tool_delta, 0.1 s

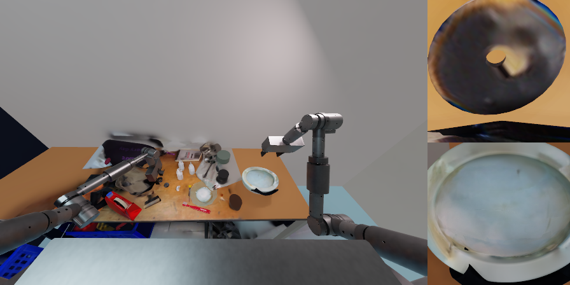R 317 466 472, 0 91 41, 100 0 0, 78. L -417 814 540, 1 100 0, 1 0 -100, 69. Base. Camera 832, 1 64 77, 100 -1 0

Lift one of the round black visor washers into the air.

R500500500500500500500 L501500502500500500499 B500500500
